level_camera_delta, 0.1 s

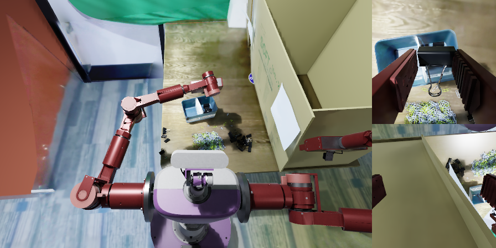R 512 819 365, -5 95 31, -100 -5 -2, 92. L 113 1017 802, 5 91 41, 99 -9 8, 31. Camera 1262, 0 87 50, 100 0 0

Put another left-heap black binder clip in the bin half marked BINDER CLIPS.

L509550514499499499486
